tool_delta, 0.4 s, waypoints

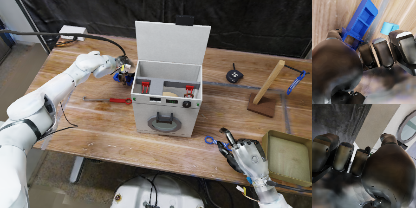R 220 686 310, -52 40 75, -6 87 -50, 36, tips 2 -134 244, 3 -179 244, 13 -140 144, 30 -147 140, 45 -146 123. L -140 862 700, -18 98 9, 42 -1 91, 41, tips -42 134 240, -44 186 240, -17 145 148, 0 152 138, 18 158 127. Camera 887, 0 84 54, 100 0 0

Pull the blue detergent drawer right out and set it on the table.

R501499500500500500503t500500500i500500500 L499499503501499501491t500500500i500501500
